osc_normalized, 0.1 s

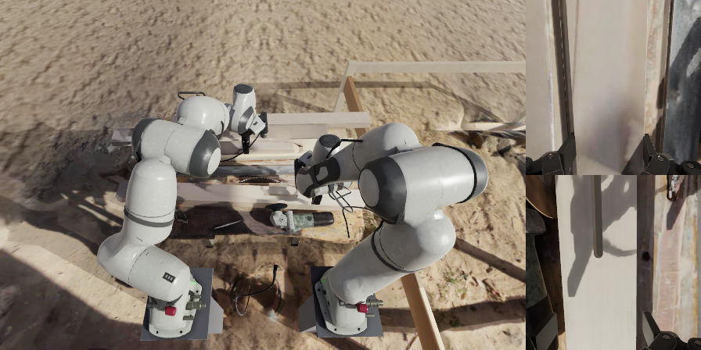R 360 -232 68, 0 0 -100, 100 -5 0, 88. L 617 52 60, -1 0 -100, -100 -2 1, 70. Camera -194 -1 1109, 53 -2 -85, -2 -100 1

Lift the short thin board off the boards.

[0.000, 0.000, 0.000, 0.000, 0.000, 0.000, -0.99, -0.003, -0.001, 0.006, -0.002, 0.003, -0.002, 0.20]
